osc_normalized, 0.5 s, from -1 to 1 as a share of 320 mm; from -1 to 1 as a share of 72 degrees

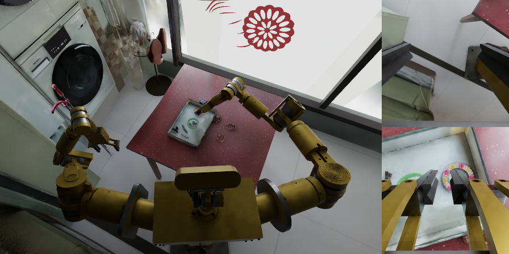R 600 -27 63, 33 33 -88, 71 -71 0, 19. L 346 485 91, -2 -1 -100, 1 -100 1, 91. Camera -160 41 1217, 49 -1 -87, -4 -100 -1

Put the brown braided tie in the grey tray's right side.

[-0.014, -0.027, 0.014, -0.008, 0.007, 0.045, 0.49, 0.000, 0.000, 0.000, 0.000, 0.000, 0.000, -1.00]
